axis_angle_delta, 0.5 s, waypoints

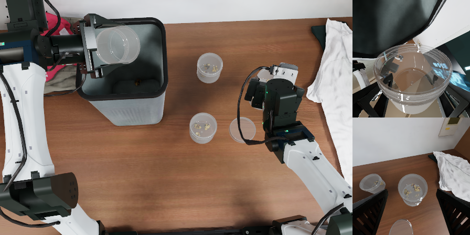R 404 -248 178, 83 -24 -49, -28 -96 1, 94. L 409 140 377, 31 -88 -37, 84 7 54, 80. Camera 26 37 922, 36 -1 -93, -4 -100 0

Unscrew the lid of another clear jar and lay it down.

right position: 3.5 -1.4 -5.0; rotation: -0.82 0.50 0.28 1.0; gripper: 9.5
left position: -0.4 14.0 0.0; rotation: 0.52 -0.85 0.10 54.2; gripper: 3.9
